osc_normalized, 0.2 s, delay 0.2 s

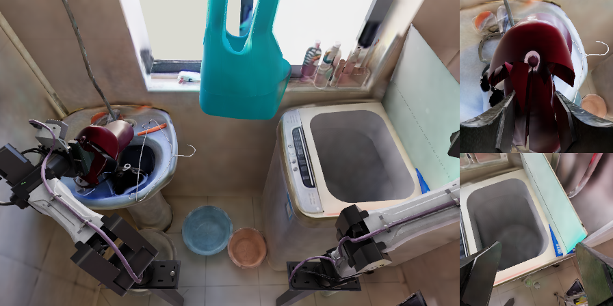R 180 -498 1231, 89 -33 -32, -32 -94 7, 87. L 271 434 1028, 93 -13 -35, -14 -99 2, 44. Camera -160 24 1664, 57 -1 -82, 1 -100 1

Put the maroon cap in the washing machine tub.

[0.041, 0.116, -0.069, -0.011, 0.024, 0.132, -0.99, 0.017, -0.106, -0.016, 0.008, 0.007, -0.118, 1.00]
